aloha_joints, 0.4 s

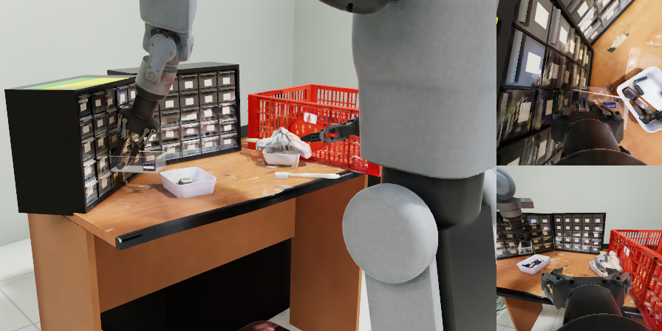R joints -98 79 34 128 9 -15 -4, 420 -212 118, 95 14 -28, 15 -99 0, 103. L joints -51 -85 124 -72 -122 37 -10, 669 147 75, 40 18 -90, -65 -63 -42, 22. Camera -415 769 412, 70 -65 -28, -68 -73 0
[-0.895, -1.486, 2.162, -1.253, -2.137, 0.639, -0.179, 0.21, -1.712, 1.374, 0.587, 2.237, 0.164, -0.254, -0.074, 1.00]

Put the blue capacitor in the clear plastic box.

[-0.994, -1.480, 2.134, -1.358, -2.213, 0.664, -0.231, 0.21, -1.712, 1.374, 0.587, 2.237, 0.164, -0.254, -0.074, 1.00]
